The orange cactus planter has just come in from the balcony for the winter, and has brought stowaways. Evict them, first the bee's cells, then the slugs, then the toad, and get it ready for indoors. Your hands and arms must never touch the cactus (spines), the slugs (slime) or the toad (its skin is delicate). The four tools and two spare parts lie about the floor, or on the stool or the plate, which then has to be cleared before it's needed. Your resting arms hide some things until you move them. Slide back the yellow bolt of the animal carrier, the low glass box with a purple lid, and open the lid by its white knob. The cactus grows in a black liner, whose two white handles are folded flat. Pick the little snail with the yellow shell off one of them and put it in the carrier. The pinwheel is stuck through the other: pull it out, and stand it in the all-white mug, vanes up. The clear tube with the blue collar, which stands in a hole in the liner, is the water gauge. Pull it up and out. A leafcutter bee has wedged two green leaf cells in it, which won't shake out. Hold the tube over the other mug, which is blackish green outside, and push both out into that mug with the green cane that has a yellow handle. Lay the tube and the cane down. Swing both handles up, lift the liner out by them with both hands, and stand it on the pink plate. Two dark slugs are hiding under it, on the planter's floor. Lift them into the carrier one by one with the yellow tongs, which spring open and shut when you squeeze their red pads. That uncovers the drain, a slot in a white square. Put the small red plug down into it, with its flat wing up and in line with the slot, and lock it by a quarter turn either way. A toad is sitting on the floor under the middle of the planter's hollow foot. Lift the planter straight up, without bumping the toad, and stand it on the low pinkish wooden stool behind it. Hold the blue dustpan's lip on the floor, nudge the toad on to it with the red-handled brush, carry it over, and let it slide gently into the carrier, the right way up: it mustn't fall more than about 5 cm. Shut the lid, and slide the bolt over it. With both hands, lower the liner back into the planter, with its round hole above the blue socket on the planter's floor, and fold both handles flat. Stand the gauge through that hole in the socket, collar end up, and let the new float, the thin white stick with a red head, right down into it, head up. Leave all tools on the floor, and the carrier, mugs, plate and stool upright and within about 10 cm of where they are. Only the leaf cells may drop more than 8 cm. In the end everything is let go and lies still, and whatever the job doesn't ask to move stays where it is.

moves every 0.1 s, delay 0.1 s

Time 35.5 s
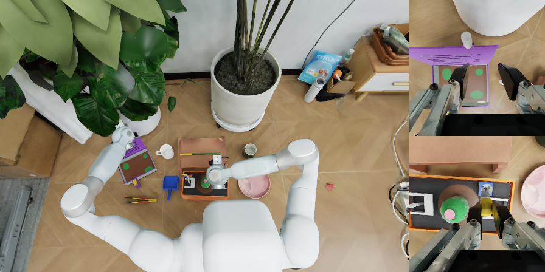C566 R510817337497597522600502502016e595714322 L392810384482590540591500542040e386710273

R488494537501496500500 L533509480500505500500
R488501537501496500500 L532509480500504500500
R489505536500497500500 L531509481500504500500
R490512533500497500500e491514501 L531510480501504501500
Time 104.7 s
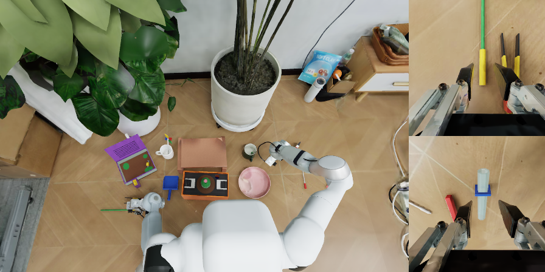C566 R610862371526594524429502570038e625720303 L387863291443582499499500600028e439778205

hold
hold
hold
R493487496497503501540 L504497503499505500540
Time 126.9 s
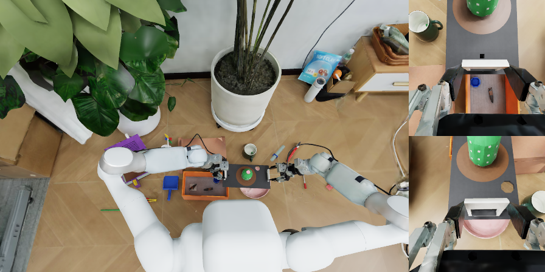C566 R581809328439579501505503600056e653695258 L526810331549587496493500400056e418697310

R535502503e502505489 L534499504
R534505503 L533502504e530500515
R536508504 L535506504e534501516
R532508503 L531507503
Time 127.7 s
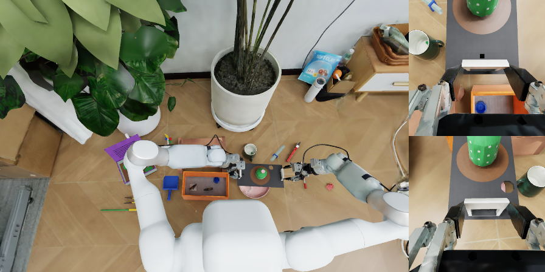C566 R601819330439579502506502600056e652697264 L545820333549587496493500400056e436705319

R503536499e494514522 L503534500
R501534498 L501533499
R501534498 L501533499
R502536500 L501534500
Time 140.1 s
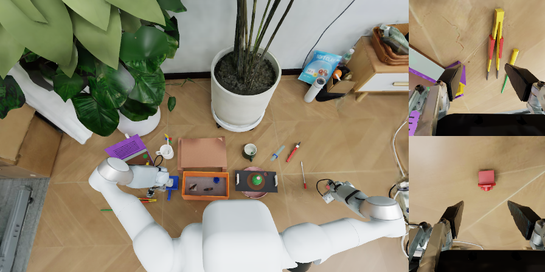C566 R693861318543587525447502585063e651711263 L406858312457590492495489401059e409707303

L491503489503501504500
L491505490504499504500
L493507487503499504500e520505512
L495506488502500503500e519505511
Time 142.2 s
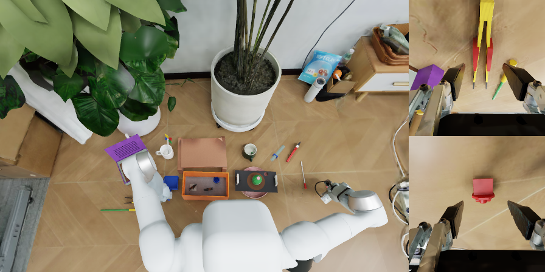C566 R697877323541586529441501581063e645724272 L396874304448586500500500400054e430720314

R510518504 L490515499
R507509503 L495508501e509507502
R503503501 L498503500e509503503
R499501501500500500460 L499501501500501500470
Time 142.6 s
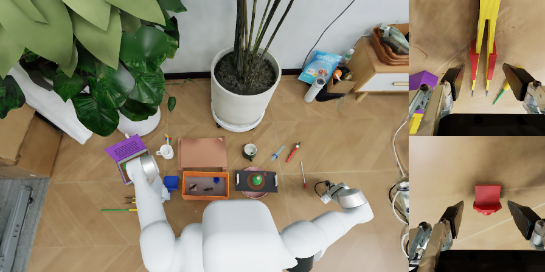C566 R700881324542586529441502581063e641732274 L394878304448585500500499400054e432725314

R498501501500500501460 L498501500500500500470
R498501501500500501460 L499500500500500500478
R499500501500500500464 L500500499500500500492
R498501501500500500464
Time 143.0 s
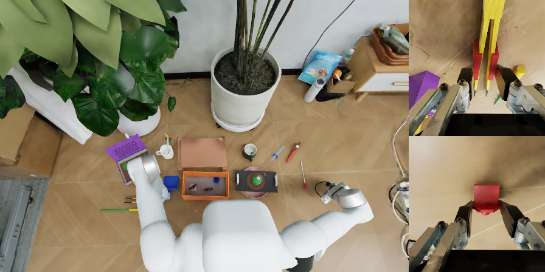C566 R700881324542586529441502581038e642732274 L394878305448585500499500400026e433725314

R498501501500500500464
R498501501
R498485501 L500484499
R498468501 L499468499
R498459502 L498459500
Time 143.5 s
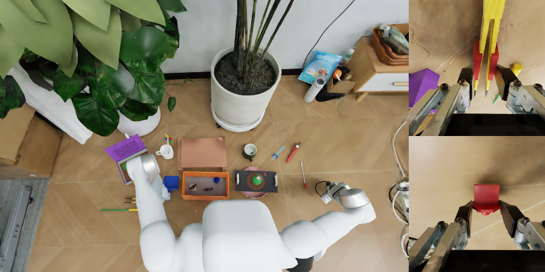C566 R701875324543586528441503580038e644727272 L394872305448585500499500400026e432720315

R495460502e519463475 L499459499
R492478503e511480482 L500475498e502475505
R494493504 L499491499e504491503
R493502503 L500499498
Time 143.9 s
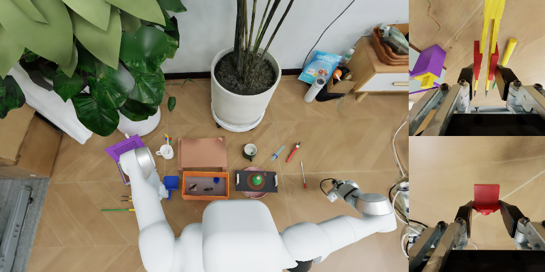C566 R700865324543586529441502581038e649716266 L394862304448585500500499400026e431709316

R496501501
R496501501
R497501501
R498501501
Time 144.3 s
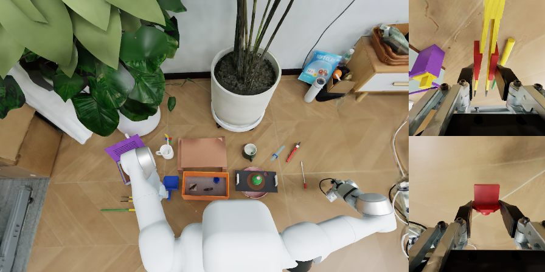C566 R700865324542586529441502581038e649716266 L394862304448585500500499400026e430708316

R498501501
R498500501
R498500501
R498501501
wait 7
L515489505502496493500
L530479510505493486500
L536473514506491483500
L538473512505492483500
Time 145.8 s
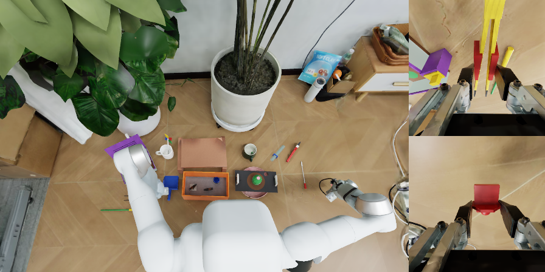C566 R699865324542586529441502581038e649716266 L403856307462592501508504400026e426698314

L538473513505492483500
L538473513506491483500
L538472512506491483500e464470471
L539472512505492483500e462474467
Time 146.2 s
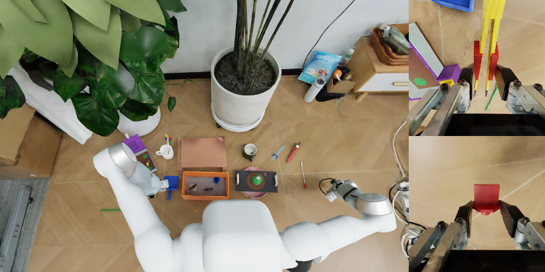C566 R699865324542586529441502581038e649716266 L417845312483598506521509403026e416684306

L540473513505491482500
L539473515506491483500
L538472514506492483500
L539472513506492483500e470492465
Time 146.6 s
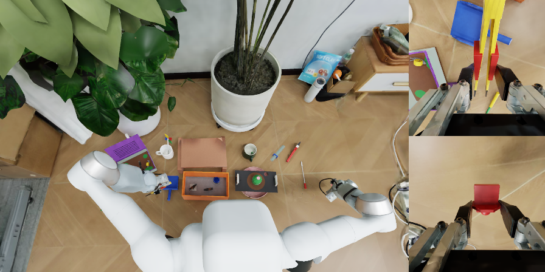C566 R699865324542586529441502581038e649716266 L432835318506599513534510407026e404676294

L538472514506491483500e469497463
L539472514506491482500
L539472515506492482500
L538472513505492483500
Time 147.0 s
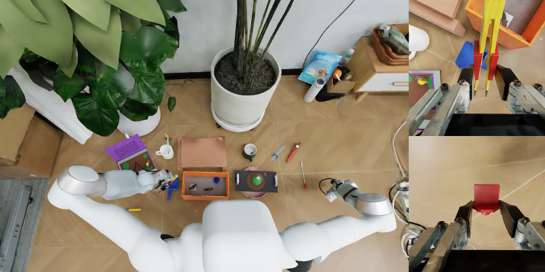C566 R699865324542586529441502581038e649716266 L447824323527593523548508412026e394675281

L538472513505492483500
L539471514506492483500e481513472
L538471514506492483500e481517473
L539471514506492482500
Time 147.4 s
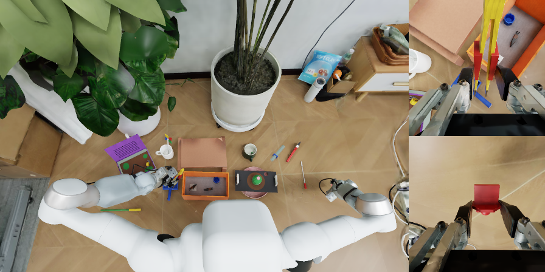C566 R699865324542586529441502581038e649716266 L462813328545583534559502419026e388678272

L523483508503495489500
L508495501501498497500
hold
hold
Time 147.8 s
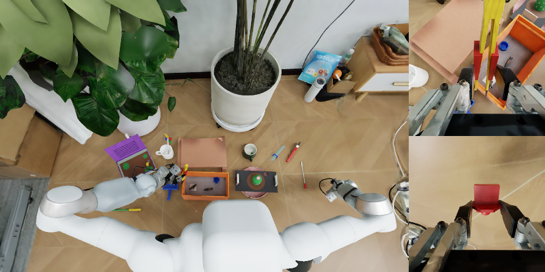C566 R699865324542586529441502581038e649716266 L468809331550577539562499422026e385681268

hold
hold
L506501493504501494500
L511502486509502488500
L510507478510501486500
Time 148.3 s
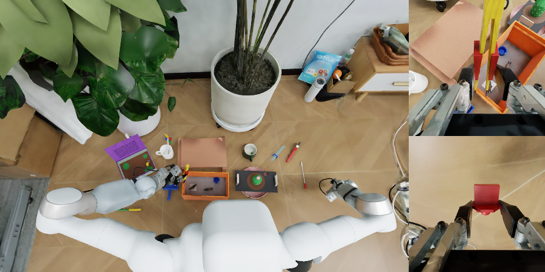C566 R699865324542586529441502581038e649716266 L471808329558569543560500420026e384685266

L509508479510500486500
L506522484506500490500
L503535490503500494500
L501530495502501497500e505527516
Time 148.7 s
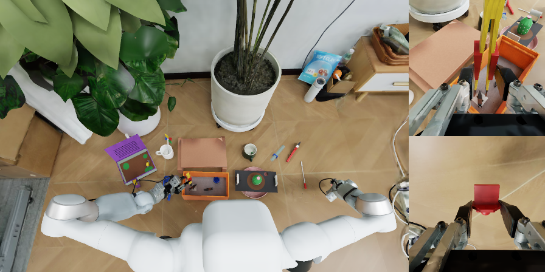C566 R699865324542586529441502581038e649716266 L475815323567554550560500420026e383696266

L499531496e504527509
L498533501
L499538501
L499539500e508532511
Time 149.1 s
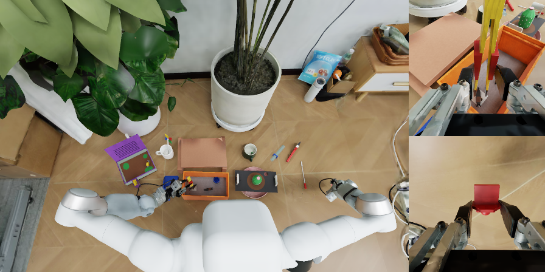C566 R699865324542586529441502581038e649716266 L475828322569553550560499420026e386707273

L498540500e506535503
L498529501
L500518501
L500513502
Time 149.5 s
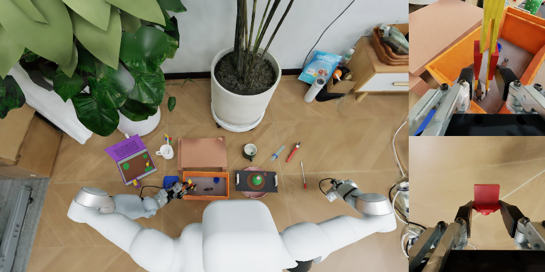C566 R699865324542586529441502581038e649716266 L475839322568553550560499420026e388716276

L499509501e499510493
L499504501e496506491
L497502501500499501490
L498502500500500501490
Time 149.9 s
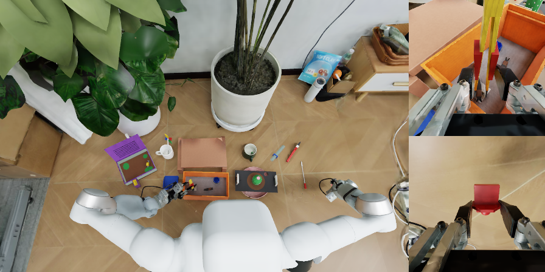C566 R699865324542586529441502581038e649716266 L475841322568553550559499420024e388719275

L498502500500500501491
L498501500500500500494
L498501500500500500494
L498501500500500500494
L498493500500500501504
L498484500
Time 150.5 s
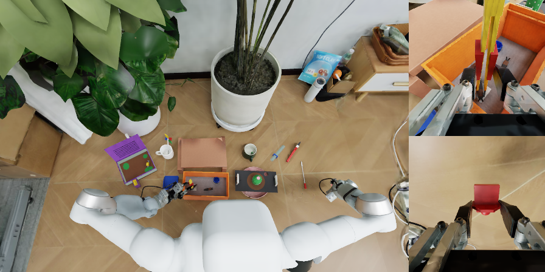C566 R699865324542586529441502581038e649716266 L474841322568554550560500420022e387717273

L501467500
L502455500e480476460
L502447501e478475449
L503443504
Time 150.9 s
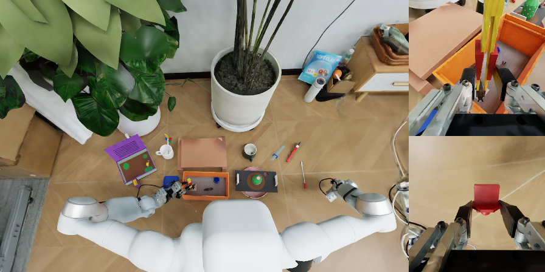C566 R699865324542586529441502581038e649716266 L473827321567555550559500420022e382709261

L505441504
L504442503
L504463503
L504484503
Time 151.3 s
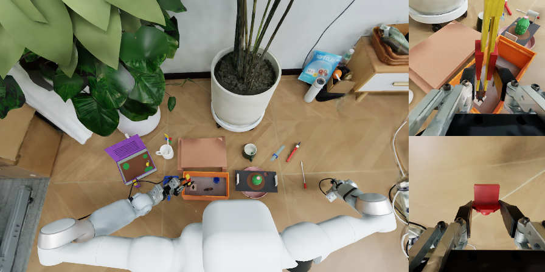C566 R699865324542586529441502581038e649716266 L474807322568554550560500420022e377703244

L501498500
hold
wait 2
L489499511500495499500
L478499522500491499500
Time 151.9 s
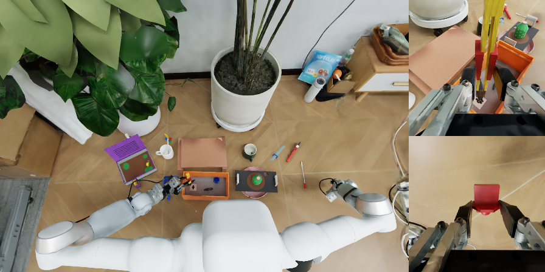C566 R699865324542586529441502581038e649716266 L474807323567553551561499421022e377702242

L471500529500488501500
L479500521501492501500
L480500519501492500500
L474501523500490500500
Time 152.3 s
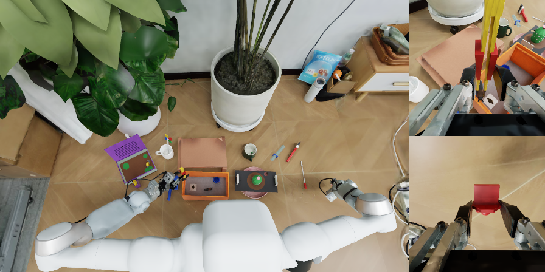C566 R699865324542586529441502581038e649716266 L465807331560553560571499430022e377702241

L470501527500489500500
L479500520501492501500
L478501518501492501500
L474502519500490500500
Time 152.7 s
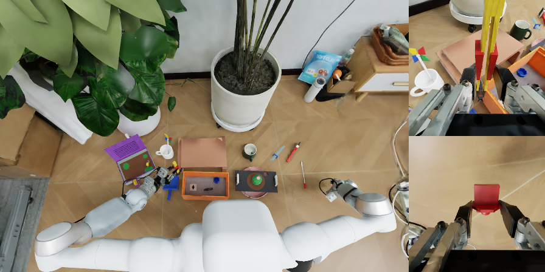C566 R699865324542586529441502581038e649716266 L455807339551553567580499440022e377702241

L467503523500489500500
L478502516500493500500
L476504514501492501500
L471506514501490500500
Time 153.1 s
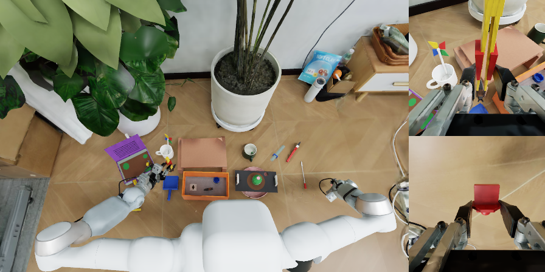C566 R699865324542586529441502581038e649716266 L445808346542553574587500451022e377702241

L465509514500489500500
L475508509499492501500
L475508508499492501500
L471509508500490500500
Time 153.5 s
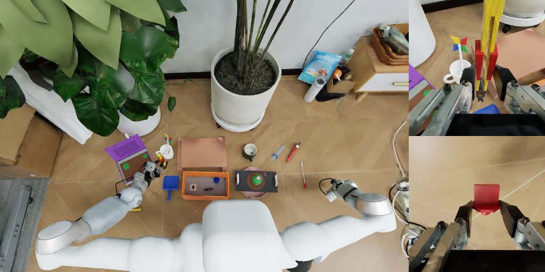C566 R699865324542586529441502581038e649716266 L434810350532554578593499463022e377703242

L463511509500489500500e500506500
L475509505500493500500e500505499
L473508506500492501500
L468510507500490500500
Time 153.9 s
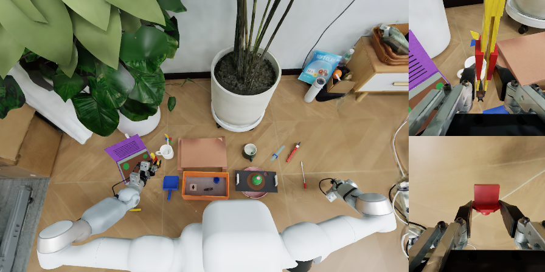C566 R699865324542586529441502581038e649716266 L423814353521553582597499475022e377704243

L463512508500489500500
L474509505500492501500
L474509503500492501500
L470510503500490500500
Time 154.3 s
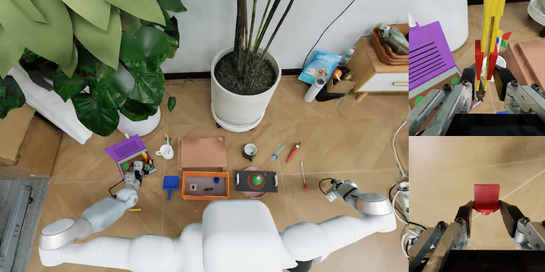C566 R699865324542586529441502581038e649716266 L411817355511553584599499488022e377705244

L462513503499489500500
L475510502499493500500
L474509499500492501500
L470510496500490501500
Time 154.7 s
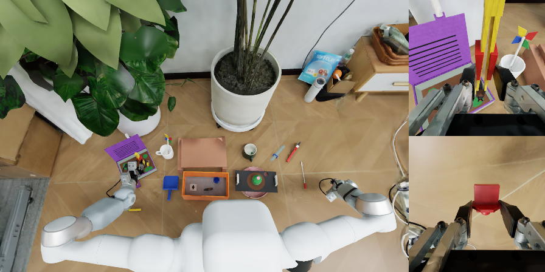C566 R699865324542586529441502581038e649716266 L399820356499553585600499501022e378706246

L464513493499489501500e500507498
L475510495500492500500e500507497
L474508493500492500500
L469510488500490500500
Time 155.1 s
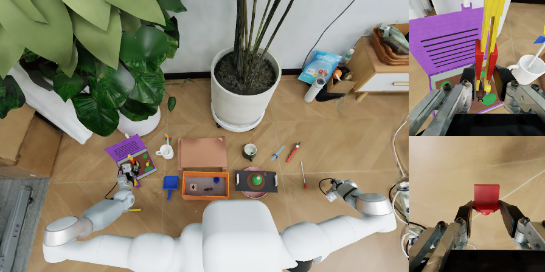C566 R699865324542586529441502581038e649716266 L389824353489553584599499514022e378708246

L465511485500488501500
L476509488500492501500
L479512488499493500500
L474516486499491500500
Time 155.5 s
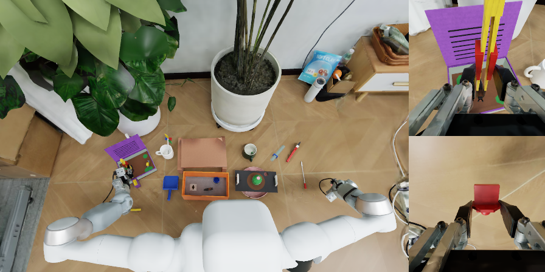C566 R699865324542586529441502581038e649716266 L378827348477553582596499528022e378709246

L470519483500490500500
L481513488500494500500
L492522494e503515506
L498531500e506525512
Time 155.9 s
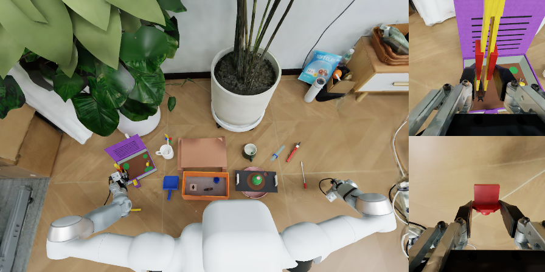C566 R699865324542586529441502581038e649716266 L370834344470553579593499536022e379713249

L498536499
L496527499
L497521499
L498518500
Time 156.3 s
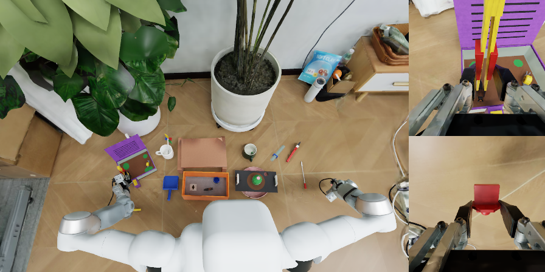C566 R699865324542586529441502581038e649716266 L370845344470553579593499536022e381721253

L499515500e504516498
L498508500e502510495
L498503500
L499501500500499501509
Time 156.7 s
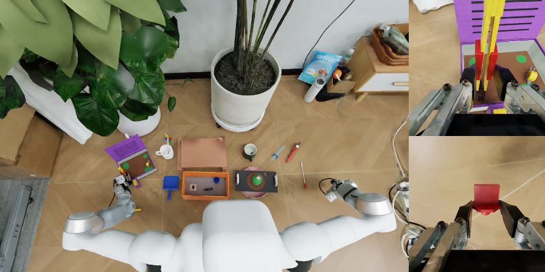C566 R699865324542586529441502581038e649716266 L370849344470553579593499536022e382724253

hold
hold
hold
hold
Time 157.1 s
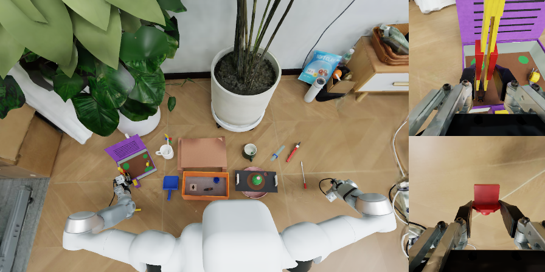C566 R699865324542586529441502581038e649716266 L369849344469553579593500537022e382724254

L501501500500500500514
hold
L500500500500500500496
L500500500500500500491
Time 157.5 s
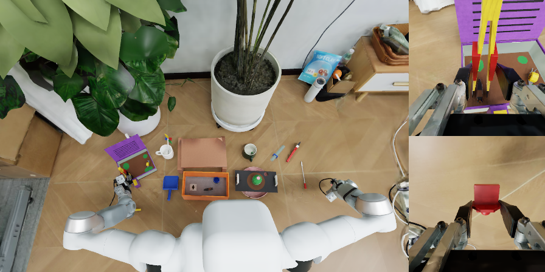C566 R699865324542586529441502581038e649716266 L370849344469553579593500537031e382725254

L500500500500500500492
hold
hold
hold
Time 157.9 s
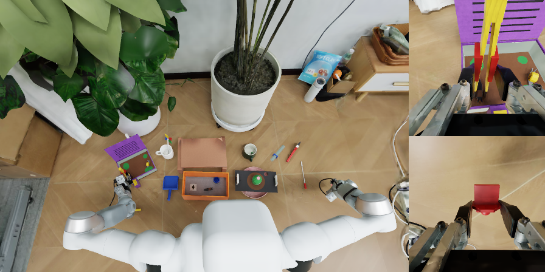C566 R699865324542586529441502581038e649716266 L370849344469553579593500537025e382724253

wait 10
L500495500
L500489500
L499485500
L498484501
L500490501e497495489
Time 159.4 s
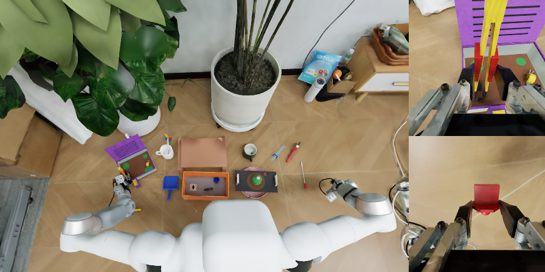C566 R699865324542586529441502581038e649716266 L370845343469553579593500537025e381722252

L500496501e498499491
hold
L498499499
L498499500
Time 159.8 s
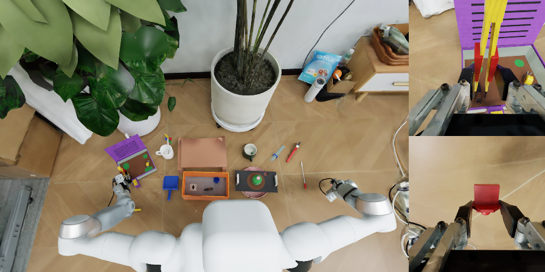C566 R699865324542586529441502581038e649716266 L370844344469553579593499537025e380720249

L498499500
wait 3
L503476502499501501500
L508454504498503502500
L521458513498507504500
L534478518497510505500
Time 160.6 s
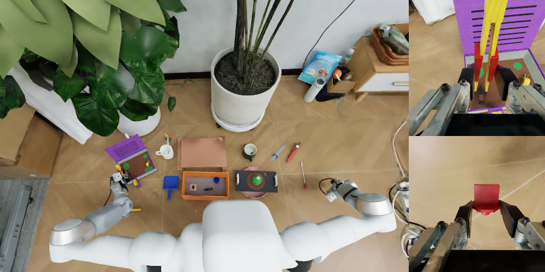C566 R699865324542586529441502581038e649716266 L372832345470555578595505532025e379714245

L535489517496510505500
L531489517496510506500
L533488518496511507500
L531489516497510506500
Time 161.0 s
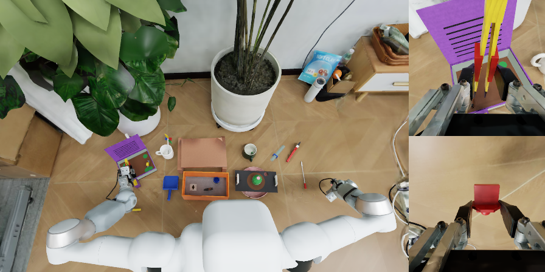C566 R699865324542586529441502581038e649716266 L384829350477558578597517516025e378712245

L533490515496510506500
L535490514495511507500e501504500
L534489515497511505500e501504500
L534490511497510505500
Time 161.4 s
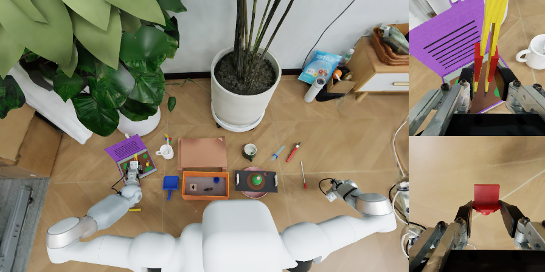C566 R699865324542586529441502581038e649716266 L396825356483561577597526501025e378712246

L536492507495511507500
L537489509496511506500
L536488507497510506500
L537489503496511507500
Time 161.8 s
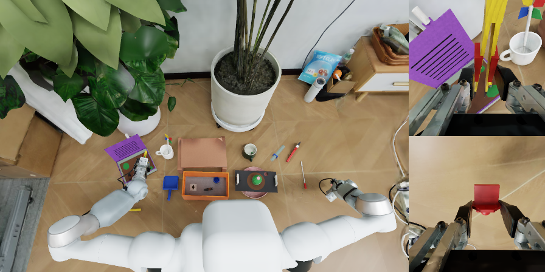C566 R699865324542586529441502581038e649716266 L408822357487565575592536485025e379713247

L537490503496511505500
L536490502496511505500
L537490500496511507500
L538490499496510506500
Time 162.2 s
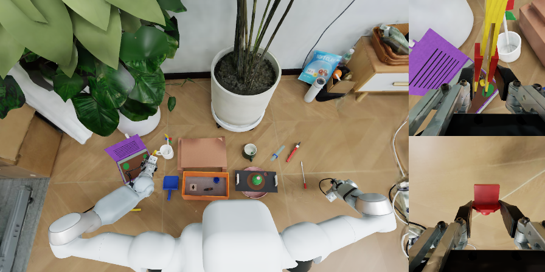C566 R699865324542586529441502581038e649716266 L421819357492570571585543468025e379713250

L538489499496511505500
L538489499496512505500e502506507
L537490499496511505500e503507509
L538490497496511501500
